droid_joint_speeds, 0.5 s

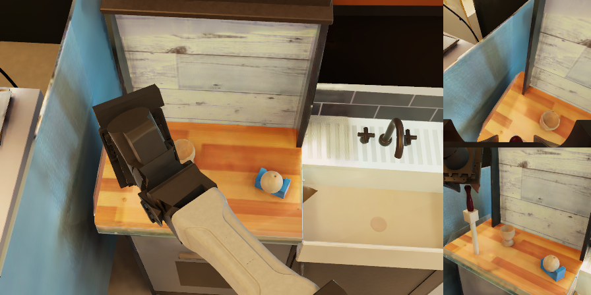R joints 40 73 55 -17 10 7, 295 218 207, 72 38 -58, 47 -88 0, 46. Camera -128 63 1017, 48 3 -88, 5 -100 0

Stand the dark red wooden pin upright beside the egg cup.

[0.01, 0.01, 0.01, -0.01, 0.01, 0.01, 0.95]
